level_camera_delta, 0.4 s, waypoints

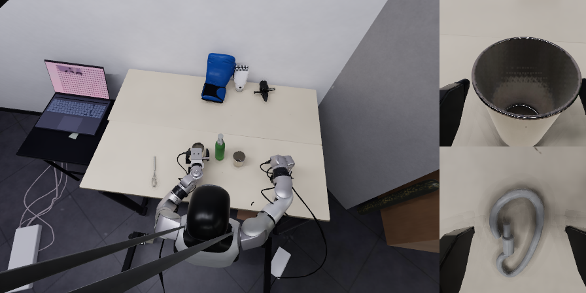R 310 1022 368, 3 100 -5, 95 -1 30, 68. L -87 993 510, -1 32 95, 100 0 1, 81. Camera 1053, 2 88 47, 100 -2 0

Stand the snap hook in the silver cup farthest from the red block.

R498522501501500501501 L500499501500500500501
